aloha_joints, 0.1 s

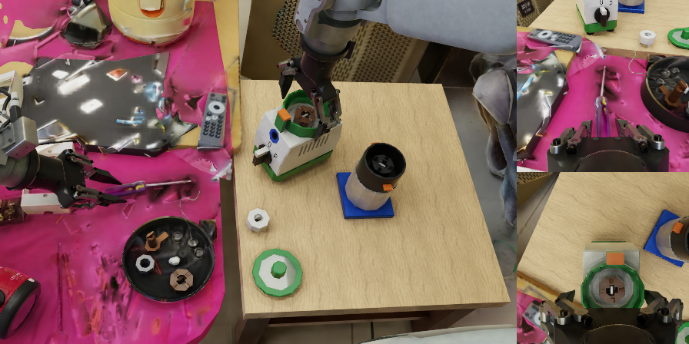R joints -132 -81 84 68 -141 18 65, 552 -17 117, 0 0 -100, -89 -46 0, 96. L joints 143 28 -68 -76 -62 -18 46, 471 283 14, 16 -69 -71, -98 -22 0, 33. Camera 3 205 869, 50 -16 -85, -9 -99 14
[2.503, 0.487, -1.186, -1.333, -1.080, -0.320, 0.795, 0.34, -2.303, -1.415, 1.463, 1.187, -2.457, 0.321, 1.135, 0.99]

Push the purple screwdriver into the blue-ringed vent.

[2.503, 0.487, -1.188, -1.331, -1.082, -0.322, 0.793, 0.35, -2.273, -1.409, 1.466, 1.194, -2.452, 0.326, 1.161, 1.00]
